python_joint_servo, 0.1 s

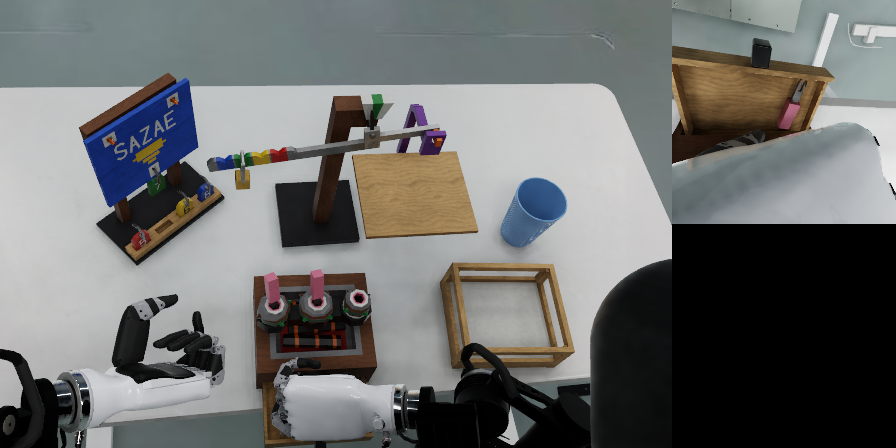R joints 17 4 36 99 144 0 38, 244 124 12, 21 22 -95, -23 96 17, 39, tips -45 119 185, -46 177 203, -49 123 148, -68 130 137, -88 137 128. L joints 22 85 -73 -112 -101 19 37, 309 263 161, 95 -18 -23, -30 -66 -69, 27, tips 36 111 189, 39 176 200, 43 125 148, 65 130 140, 85 134 133. Camera 21 201 850, 50 -15 -86, -7 -99 13
right.servo_j([0.305, 0.068, 0.624, 1.723, 2.506, 0.007, 0.668])
right.gripper.move(0.039)
right.move_thumb(-0.045, 0.119, 0.185)
right.move_index(-0.046, 0.177, 0.203)
right.move_middle(-0.049, 0.123, 0.148)
right.move_ring(-0.068, 0.130, 0.137)
right.move_little(-0.088, 0.137, 0.128)
left.servo_j([0.384, 1.485, -1.270, -1.954, -1.761, 0.327, 0.643])
left.gripper.move(0.027)
left.move_thumb(0.036, 0.111, 0.189)
left.move_index(0.039, 0.176, 0.200)
left.move_middle(0.043, 0.125, 0.148)
left.move_ring(0.065, 0.130, 0.140)
left.move_little(0.085, 0.134, 0.133)

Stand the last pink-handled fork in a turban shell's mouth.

right.servo_j([0.382, 0.076, 0.556, 1.683, 2.477, 0.046, 0.673])
right.gripper.move(0.046)
right.move_thumb(-0.045, 0.118, 0.185)
left.gripper.move(0.026)
